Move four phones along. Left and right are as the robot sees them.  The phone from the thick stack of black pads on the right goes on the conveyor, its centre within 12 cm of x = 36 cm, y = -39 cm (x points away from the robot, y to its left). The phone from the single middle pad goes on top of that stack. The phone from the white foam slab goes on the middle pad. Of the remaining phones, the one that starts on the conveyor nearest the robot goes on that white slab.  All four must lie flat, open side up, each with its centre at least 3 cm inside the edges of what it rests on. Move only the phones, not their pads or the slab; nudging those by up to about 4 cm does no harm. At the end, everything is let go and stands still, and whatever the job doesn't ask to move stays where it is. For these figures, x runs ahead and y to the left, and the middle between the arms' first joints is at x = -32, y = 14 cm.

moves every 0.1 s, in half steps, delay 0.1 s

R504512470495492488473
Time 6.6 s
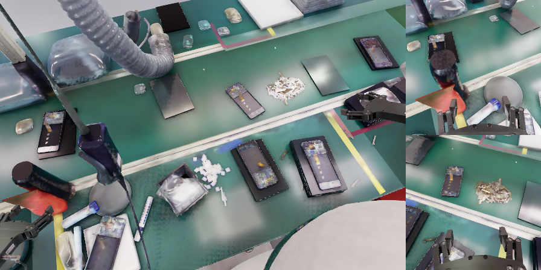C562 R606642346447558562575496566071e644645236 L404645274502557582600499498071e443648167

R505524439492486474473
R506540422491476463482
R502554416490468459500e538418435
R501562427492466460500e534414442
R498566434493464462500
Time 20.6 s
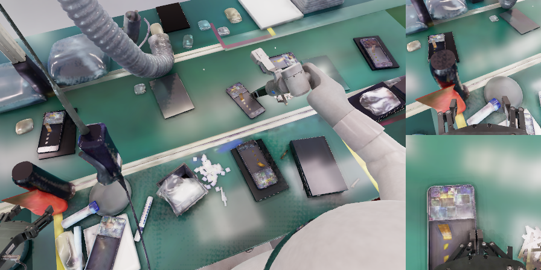C562 R550695394471584545583500555002e614636298 L404645274502557582600499498071e443648167

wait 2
R500490500
R500478500
R497454501
R499436504e516470509
R501454504e514474509
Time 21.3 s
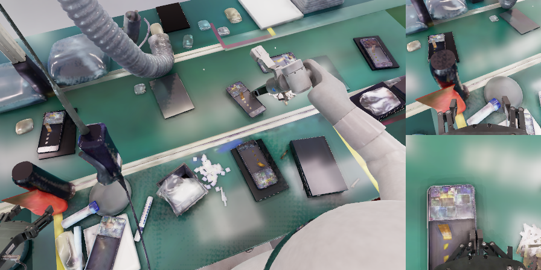C562 R549691393471585544583500555002e614635299 L404645274502557582600499498071e443648167

R506480506
hold
R500496500
R500496500
R500496500
R501496503
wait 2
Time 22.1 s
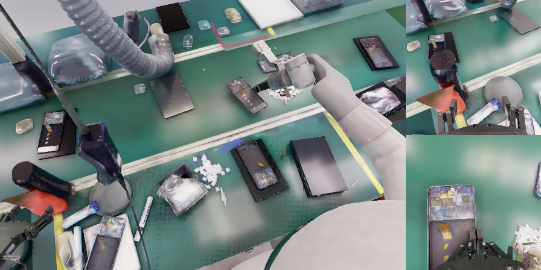C562 R549686394471585545583499555002e616632300 L404645274502557582600499498071e443648167

hold
hold
R485492468498484499498
R470482436498466499498
R467478420499460497498
R472484419499460496498
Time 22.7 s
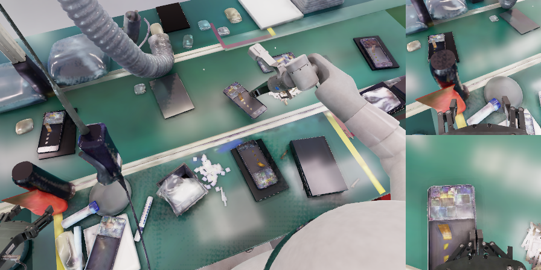C562 R545684385464585539574501567002e620629299 L404645274502557582600499498071e443648167

R473488415497460495498e535456497
R473490415497462495498e532456498
R475490416497462495498
R474492412497462495498
R477494410497462495498
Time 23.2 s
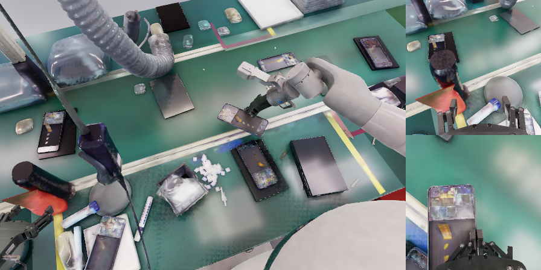C562 R539682363457588522547501588002e628620298 L404645274502557582600499498071e443648167

R478496407497460495498
R482498406497462495498
R485498405497462495498
R488500401496460494498
R488500400496460494498
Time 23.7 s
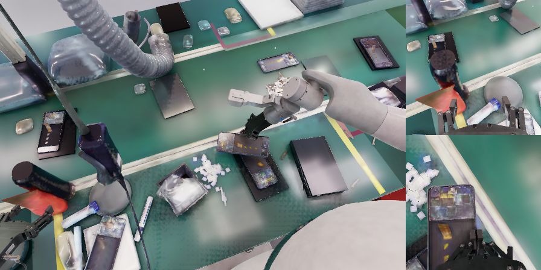C562 R534681339457590504515503599002e632615297 L404645274502557582600499498071e443648167

R494500397496462494498
R497502394497462497498
R500502391496462499498
R503502387496462499498
R501504387499464504498
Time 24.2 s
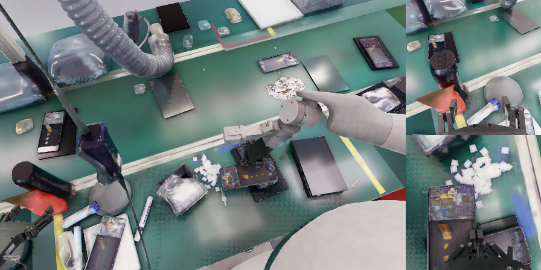C562 R533682313462591486481507598002e634611296 L404645274502557582600499498071e443648167

R500506384498468508498
R503512387498472514498
R502514396499476516498
R510522411501484517498
R515526423501488517498e541508450
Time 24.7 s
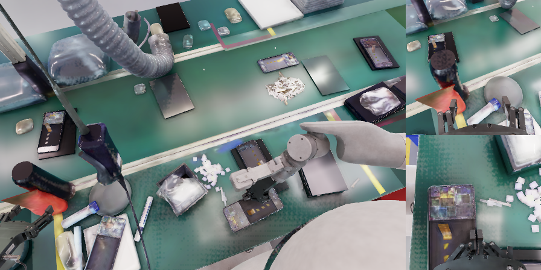C562 R533683287457587477457503590002e640611290 L404645274502557582600499498071e443648167

R513538454499494510498e523516468
R504546480
R501540496
R500530494
R497520495
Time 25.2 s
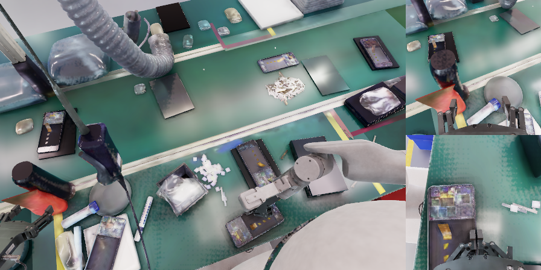C562 R535692280452584475454500589002e643614285 L404645274502557582600499498071e443648167

R497514495
R499508496
R499504496
R499502497
hold
